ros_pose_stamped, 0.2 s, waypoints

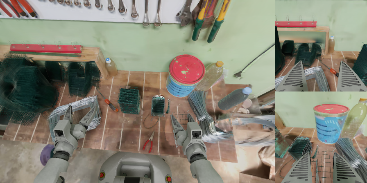R 494 -253 129, 78 6 -63, 7 -100 0, 74. L 514 241 181, 90 3 -44, 2 -100 -1, 119. Base. Camera 322 -85 857, 39 7 -92, 4 -100 -6
right_pose: {position: {x: 0.4935, y: -0.2531, z: 0.1289}, orientation: {x: -0.902, y: -0.032, z: -0.431, w: 0.017}}
right_gripper: {position: 0.0743}
left_pose: {position: {x: 0.5141, y: 0.2413, z: 0.1815}, orientation: {x: -0.848, y: -0.006, z: -0.530, w: 0.013}}
left_gripper: {position: 0.1185}
base: {forward: 0.0000, left: 0.0000, turn_left: 0.000}

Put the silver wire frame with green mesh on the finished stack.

right_pose: {position: {x: 0.5050, y: -0.2439, z: 0.1289}, orientation: {x: -0.900, y: -0.027, z: -0.435, w: 0.015}}
right_gripper: {position: 0.0702}
left_pose: {position: {x: 0.5140, y: 0.2413, z: 0.1818}, orientation: {x: -0.848, y: -0.006, z: -0.530, w: 0.013}}
